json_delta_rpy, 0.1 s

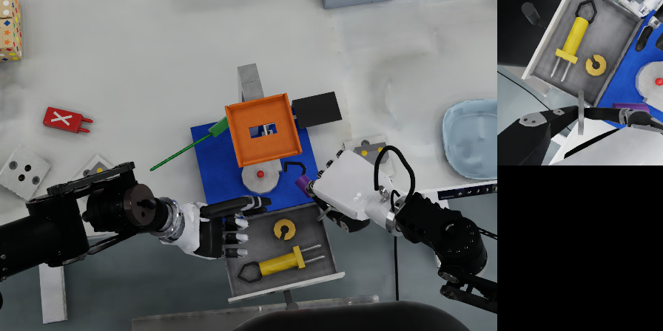R 330 -93 131, -14 29 -95, 78 62 7, 4, tips -15 131 189, -17 164 199, -26 128 150, -48 134 144, -69 139 137. L 346 0 124, 47 -88 -12, -3 12 -99, 38, tips 57 126 193, 60 186 202, 60 136 146, 80 139 136, 101 145 128. Camera 95 35 1181, 29 -1 -96, -5 -100 0

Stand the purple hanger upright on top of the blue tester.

{"right": {"position": {"x": -0.8, "y": 1.1, "z": 0.2}, "grip": 0.00}, "left": {"grip": 0.38}}
